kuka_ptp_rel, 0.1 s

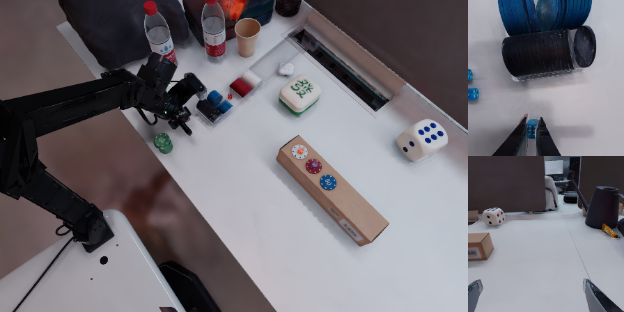R joints -1 0 0 -1 -2 1, 247 -299 152, 100 3 -5, 3 -100 -3, 88. L joints 23 92 56 -29 11 23, 345 414 41, 42 -1 -91, -4 -100 0, 11. Camera 198 6 747, 24 31 -92, 79 -61 0

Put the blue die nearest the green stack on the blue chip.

L: PTP_REL {A1 -3.27, A2 -0.42, A3 3.31, A4 -3.59, A5 -0.71, A6 -1.49}
L: GRIP(0.0)
